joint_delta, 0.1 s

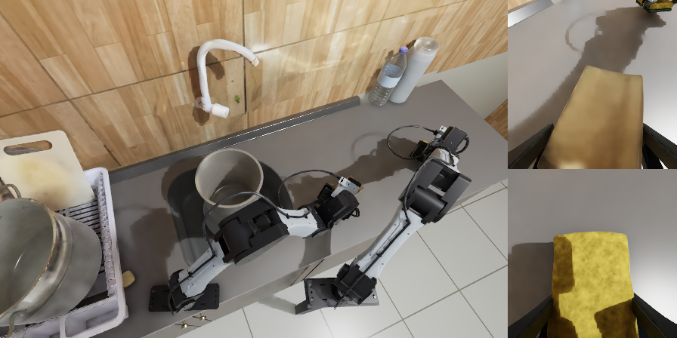R joints -43 139 106 -16 -5 -4, 462 -639 35, 54 -38 -75, -60 -80 -2, 58. L joints -66 130 80 18 -23 -13, 299 -280 66, 68 -56 -48, -64 -77 -1, 71. Camera -89 42 901, 51 -3 -86, -4 -100 1

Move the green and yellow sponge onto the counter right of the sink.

R500527492557518512471 L492572521567509512459
